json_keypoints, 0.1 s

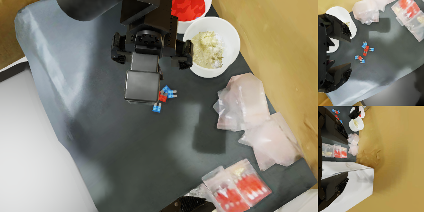R 275 -233 277, 82 10 -56, 12 -99 0, 82. L 317 90 79, 0 0 -100, -83 56 0, 66. Camera 178 -193 985, 12 22 -97, 88 -47 0
{"right": {"points": [176.3, -244.5, 344.4, 268.9, -181.9, 277.0, 281.2, -283.6, 277.3]}, "left": {"points": [317.2, 90.3, 199.3, 281.7, 114.2, 79.2, 353.0, 66.6, 79.3]}}

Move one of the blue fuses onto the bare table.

{"left": {"points": [300.7, 48.6, 174.1, 283.4, 62.3, 54.0, 318.6, 35.2, 54.1]}}
